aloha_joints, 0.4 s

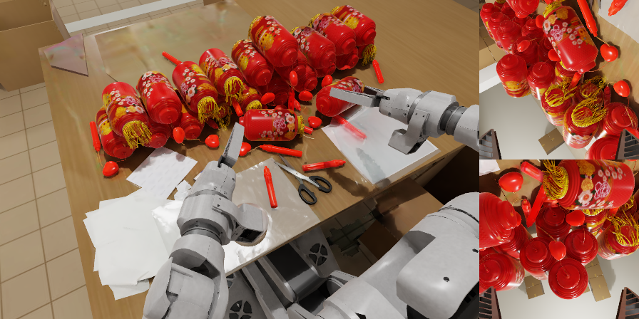R joints -143 -62 116 -164 -9 20 71, 371 -278 247, 93 -1 -37, 14 94 31, 119. L joints 92 64 -57 -155 -6 -8 -67, 389 103 258, 73 -59 -34, 8 57 -82, 119. Camera 55 287 749, 48 -33 -81, -56 -83 0
[1.604, 1.121, -0.989, -2.710, -0.099, -0.145, -1.162, 0.99, -2.493, -1.081, 2.022, -2.854, -0.164, 0.342, 1.246, 0.99]

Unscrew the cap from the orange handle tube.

[1.236, 1.150, -0.598, -2.638, -0.219, -0.052, -1.120, 0.99, -2.493, -1.081, 2.022, -2.854, -0.164, 0.342, 1.246, 0.99]
